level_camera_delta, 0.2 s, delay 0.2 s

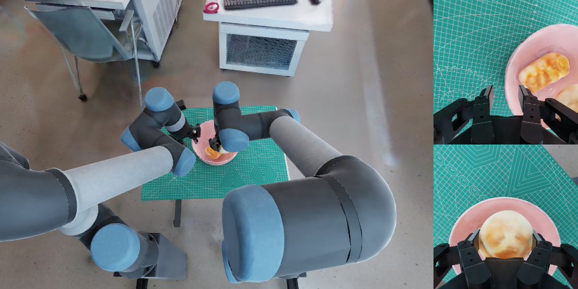R 17 836 467, 0 100 -1, -71 0 -70, 64. L -118 841 474, 21 98 6, 94 -22 25, 36. Camera 973, -1 88 48, 100 2 0

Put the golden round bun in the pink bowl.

R502530499501500500460 L500500500500500500500
